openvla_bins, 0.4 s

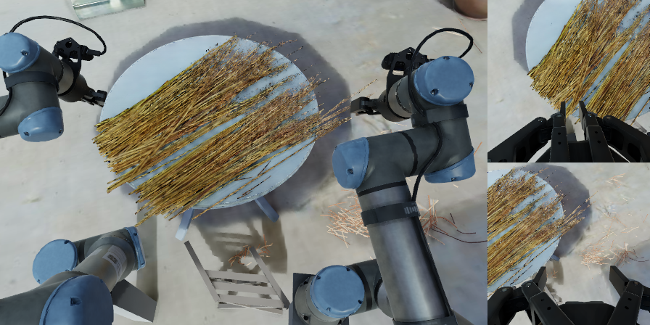R 321 -120 825, 5 1 100, 100 8 -5, 87. L -401 -166 928, 7 11 99, 98 19 -9, 21. Camera 1090, 0 -51 -86

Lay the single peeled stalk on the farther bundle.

128 128 128 128 128 128 254 205 140 173 109 138 165 61
